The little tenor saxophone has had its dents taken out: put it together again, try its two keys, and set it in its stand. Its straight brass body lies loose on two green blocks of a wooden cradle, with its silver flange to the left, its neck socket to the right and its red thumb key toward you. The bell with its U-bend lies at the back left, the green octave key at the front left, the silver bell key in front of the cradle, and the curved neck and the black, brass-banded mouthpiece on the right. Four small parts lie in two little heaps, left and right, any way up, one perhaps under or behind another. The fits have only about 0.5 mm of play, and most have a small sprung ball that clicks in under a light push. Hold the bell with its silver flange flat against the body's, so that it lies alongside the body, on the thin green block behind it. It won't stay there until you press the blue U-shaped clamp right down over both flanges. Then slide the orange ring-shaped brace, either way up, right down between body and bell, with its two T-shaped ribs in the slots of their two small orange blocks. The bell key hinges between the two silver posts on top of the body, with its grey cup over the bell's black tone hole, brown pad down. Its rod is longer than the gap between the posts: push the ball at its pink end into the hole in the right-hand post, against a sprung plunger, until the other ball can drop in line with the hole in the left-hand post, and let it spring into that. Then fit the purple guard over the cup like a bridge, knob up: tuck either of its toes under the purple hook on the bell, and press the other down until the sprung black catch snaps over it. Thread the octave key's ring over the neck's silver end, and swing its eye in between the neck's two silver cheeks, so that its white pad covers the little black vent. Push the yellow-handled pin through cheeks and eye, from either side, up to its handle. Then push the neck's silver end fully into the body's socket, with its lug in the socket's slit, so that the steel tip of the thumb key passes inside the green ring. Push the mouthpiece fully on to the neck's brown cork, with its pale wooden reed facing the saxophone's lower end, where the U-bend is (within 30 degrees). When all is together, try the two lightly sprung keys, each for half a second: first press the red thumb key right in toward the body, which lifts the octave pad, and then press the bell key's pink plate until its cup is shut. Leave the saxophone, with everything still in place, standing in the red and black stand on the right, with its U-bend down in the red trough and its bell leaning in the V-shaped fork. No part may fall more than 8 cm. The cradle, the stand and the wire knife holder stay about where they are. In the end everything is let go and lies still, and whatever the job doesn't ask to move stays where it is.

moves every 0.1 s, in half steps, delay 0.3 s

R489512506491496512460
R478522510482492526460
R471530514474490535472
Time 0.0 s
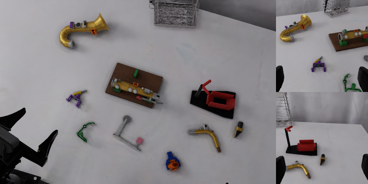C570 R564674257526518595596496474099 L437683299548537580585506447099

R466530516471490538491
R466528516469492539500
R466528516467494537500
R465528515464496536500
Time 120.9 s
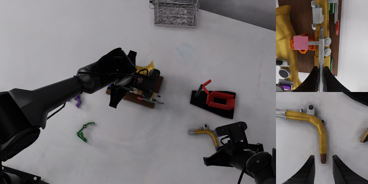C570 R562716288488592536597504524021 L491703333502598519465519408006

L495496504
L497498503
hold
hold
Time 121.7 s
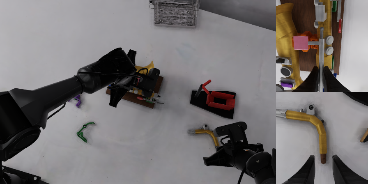C570 R562716288488592536597504524021 L491703334501598520465520408006

L511498496
L511502494
L507504495
L503504497
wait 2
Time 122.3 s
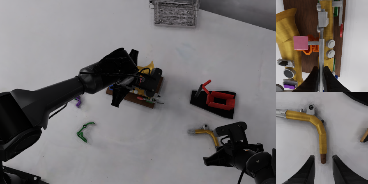C570 R562716288488592536597504524021 L492702334502598521465520408006

L505502496
L509500495
L507500495
L506500498
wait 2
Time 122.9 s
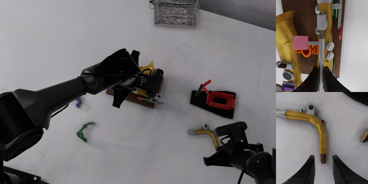C570 R562716288488592536597504524021 L493703334501598521465520408006

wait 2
L506502498494500496495
L510506499490500491495
L514504497492500488495
L517504494493500487495
L516502497496500489495
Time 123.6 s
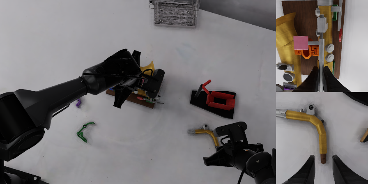C570 R562716288488592536597504524021 L494703333502598520465519408006

L514502497499502490495
L512504498497502486495
L510506499495500480495
L508508499495500479495
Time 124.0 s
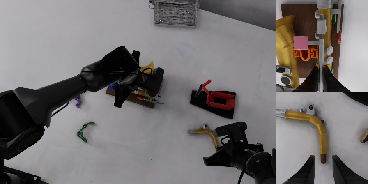C570 R562716288488592536597504524021 L494703333504598517467517407006

L508510497494500477495
L508506499496500482495
L508502499498500488495
L502502499498500494495
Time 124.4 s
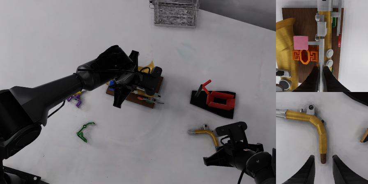C570 R562716288488592536597504524021 L495705333511598514468517407006

L496502501
L492502503
L491502503
L488502502499500498495
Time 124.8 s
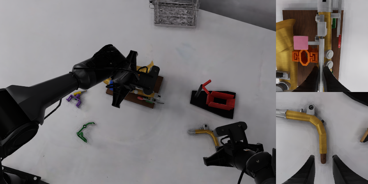C570 R562716288488592536597504524021 L495705333515598513468517407006

L486502503
L488502502
L488502502
L488502502
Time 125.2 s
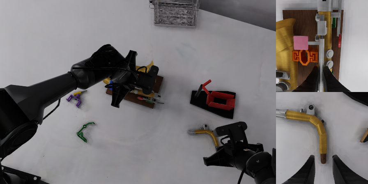C570 R562716288488592536597504524021 L494705333516598513468517407006

L488502502
L488502502
L490502501
L492502501
L492502501
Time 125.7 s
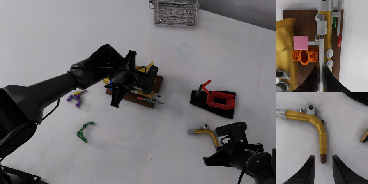C570 R562716288488592536597504524021 L494705333517598513468518407006

L494500500
L496500501
hold
hold
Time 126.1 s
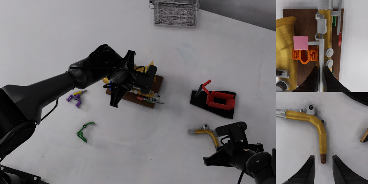C570 R562716288488592536597504524021 L494705334518598513468518407006

L500500500500500500514
L500500500500500500510
L502500499500500500507
L506498498
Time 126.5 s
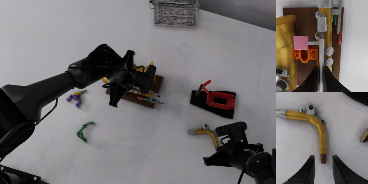C570 R562716288488592536597504524021 L493705334517598513468518407007

L506498498
L506498498
L506498498
L504498499
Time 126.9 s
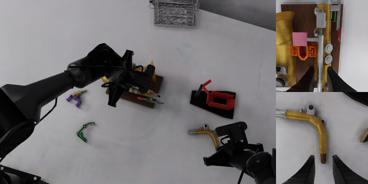C570 R562716288488592536597504524021 L492706334516598512469517407016

L494474496500496500500
L484450491498492501500
L466454489496478501500
L456468488494466500500
L450486490492456501500
L444498492492452503500
L442502491491452503500
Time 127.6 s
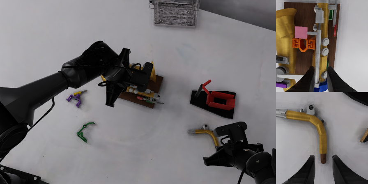C570 R562716288488592536597504524021 L490700332515598512474516405016

L442502491491452503500
L442504491492452501500
L444506492492452501500
L444510492492452501500
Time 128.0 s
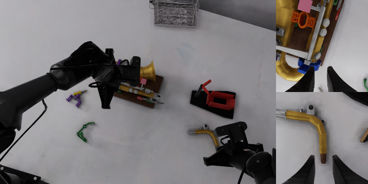C570 R562716288488592536597504524021 L482699330511599512498512401016

L446514492492452501500
L446518492492452501500
L448520491492452501500
L449524493494452500500
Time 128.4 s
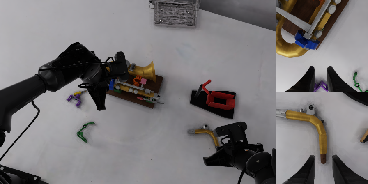C570 R562716288488592536597504524021 L473700329507599509524507403016

L449526495494452500500
L449530495494452500500
L449532495494452500500
L452532496496454499500
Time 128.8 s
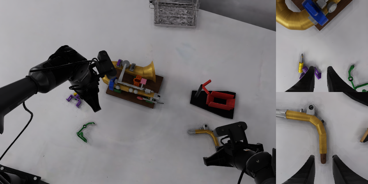C570 R562716288488592536597504524021 L464703326503600505548503412016

L459530498496460499500
L468526499497466499500
L481516500499478498500
L485516499499482498500
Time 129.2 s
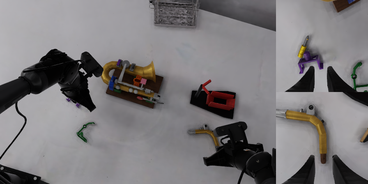C570 R562716288488592536597504524021 L455708325500600502568501427016

L487514498499484498500
L487516498497482499500
L487516498497484499500
L487516498497484497500
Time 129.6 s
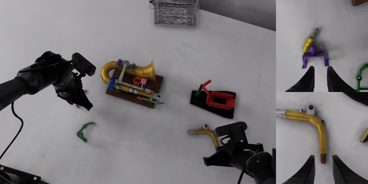C570 R562716288488592536597504524021 L452711325500600501577501436016

L486518496497484497500
L488518496497484499500
L493514498497488499500
L497510499497492499500
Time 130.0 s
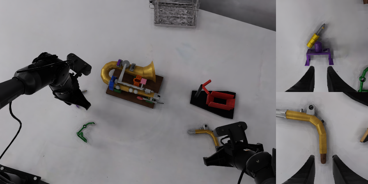C570 R562716288488592536597504524021 L449712325500600501581501441016

L500508500
L499508498
L499508498
L500508500
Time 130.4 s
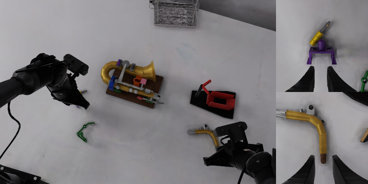C570 R562716288488592536597504524021 L448713324500600500583500445016

L500506500
L500504500
hold
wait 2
L499500498500500500540
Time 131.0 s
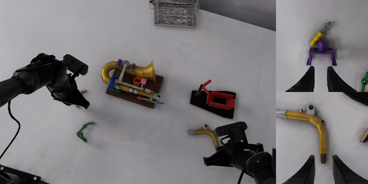C570 R562716288488592536597504524021 L448714324500600499584500446016

L500500500500500500540
L500500500500500500526
L500500500500500500506
hold
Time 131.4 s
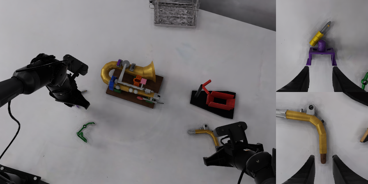C570 R562716288488592536597504524021 L448714324500600499584499446040

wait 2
L507510508500502500500
L513520512500504500500
L514518514
L514518516
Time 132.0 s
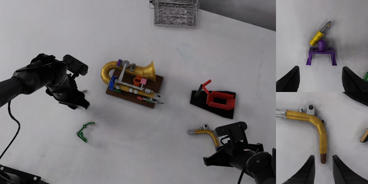C570 R562716288488592536597504524021 L448714324500600499584499446056

L514516516
L514516516
L514512514
L512510511
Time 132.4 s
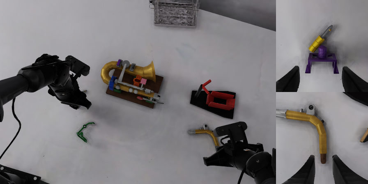C570 R562716288488592536597504524021 L448718325499600498584499446056

L510510509
L509512507
L508514506
L508510504
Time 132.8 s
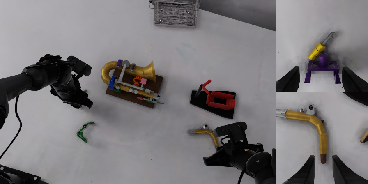C570 R562716288488592536597504524021 L449721327500600498585499447056

L507504502
L506500500
L506500498
L506500498
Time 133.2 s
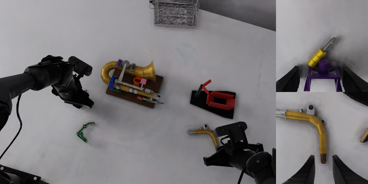C570 R562716288488592536597504524021 L449723327500600499585499447056

L506500498
L504500499
hold
hold
hold
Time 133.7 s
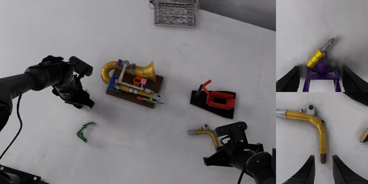C570 R562716288488592536597504524021 L450723327500600499584499446056

L500500500500502500460
L500500500500500500460
L500500500500500500460
L500500500500500500463
L500500500500500500463
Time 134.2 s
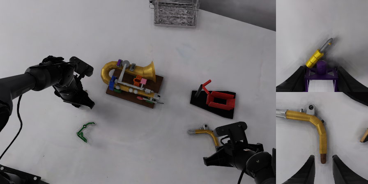C570 R562716288488592536597504524021 L450723327500600499584499446040

L500500500500500500463
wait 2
L504476494500498500490
L507452489500496500490
L524452466500490500490
L539460448500482500490
L548472436500478500490
